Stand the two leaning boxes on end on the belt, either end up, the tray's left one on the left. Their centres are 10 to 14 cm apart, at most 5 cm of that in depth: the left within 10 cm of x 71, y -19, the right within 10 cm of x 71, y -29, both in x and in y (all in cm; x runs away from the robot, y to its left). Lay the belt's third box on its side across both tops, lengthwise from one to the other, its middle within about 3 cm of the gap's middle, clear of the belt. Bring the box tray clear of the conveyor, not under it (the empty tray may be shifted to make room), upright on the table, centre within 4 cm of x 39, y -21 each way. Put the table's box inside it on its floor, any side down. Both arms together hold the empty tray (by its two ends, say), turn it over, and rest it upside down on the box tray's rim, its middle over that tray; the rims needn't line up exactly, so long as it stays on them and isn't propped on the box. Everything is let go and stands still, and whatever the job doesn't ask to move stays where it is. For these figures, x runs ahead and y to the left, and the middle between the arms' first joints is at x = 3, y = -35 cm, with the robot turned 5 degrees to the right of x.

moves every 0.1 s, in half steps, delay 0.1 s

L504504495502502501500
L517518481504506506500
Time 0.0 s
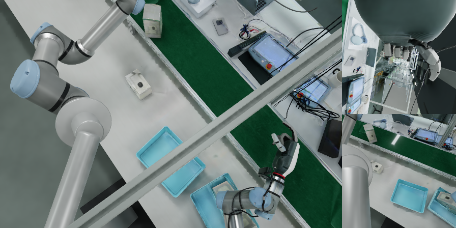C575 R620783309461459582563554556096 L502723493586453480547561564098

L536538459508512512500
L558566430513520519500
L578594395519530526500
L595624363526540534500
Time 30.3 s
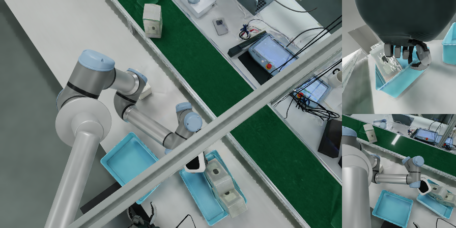C575 R466827226478496598403493478096 L534856282500600500551500414002

L482496545
L482496545
L480496544
L480496544
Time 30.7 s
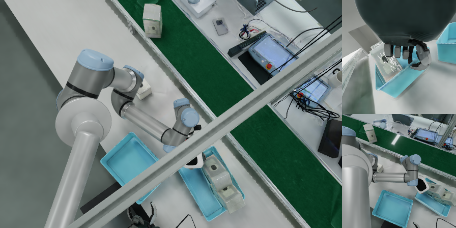C575 R466827226478496598403493478096 L531856287499600500551500414002

L482494540
L482494540
L482494540
L481496542499498497500
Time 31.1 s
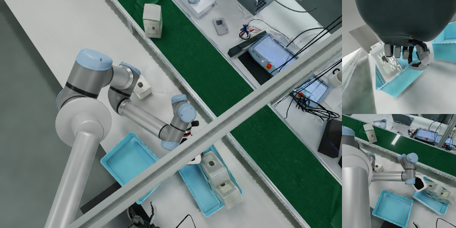C575 R466827226478496598403493478096 L529856292499600500551501414002

L480496544
L480496544
L480496544
L478494543
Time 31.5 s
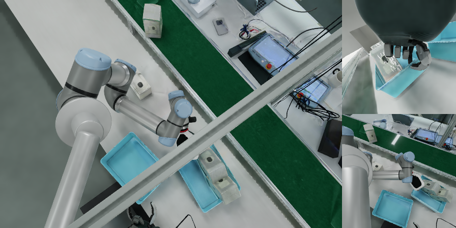C575 R466827226478496598403493478096 L526856298500600500552500415002

L482494540
R500506500 L480494539
R500512500 L480496539500498500500
R500518500 L479496541
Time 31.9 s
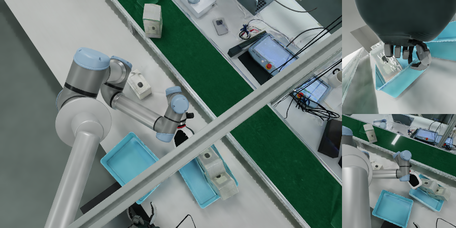C575 R466827226478496598403493478096 L523856303500600500552500415002

R502522501 L479496541
R502524501 L478496543
R502526501 L478496543
R501526503 L478496543
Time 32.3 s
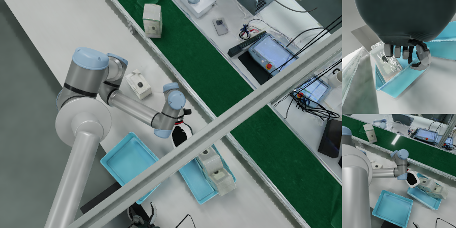C575 R466829226478496598403493478096 L520856307499600500553500415002

R501524503 L480496539
R501524503 L480496539
R501522503 L478494538
R501524503 L477494540
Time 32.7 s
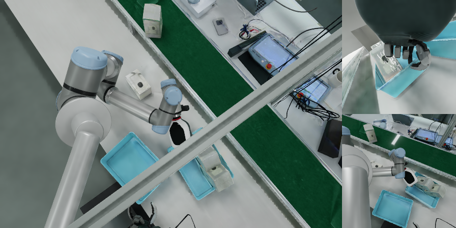C575 R466832226478497598403493478096 L518856312499600500553500415002

R501524503 L477494540
R501524503 L477496542
R501524503 L477496542
R501524503 L477496542501498498500
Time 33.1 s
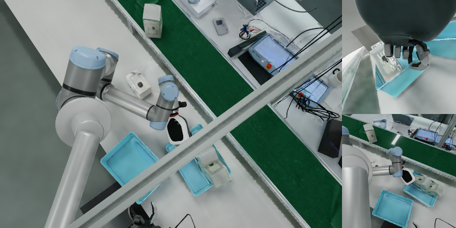C575 R466835226478497598403493478096 L514856317499600500553500415002

R501522503 L478496538
R501522503 L478496538
R501522503 L478496538
R501524503 L478496538
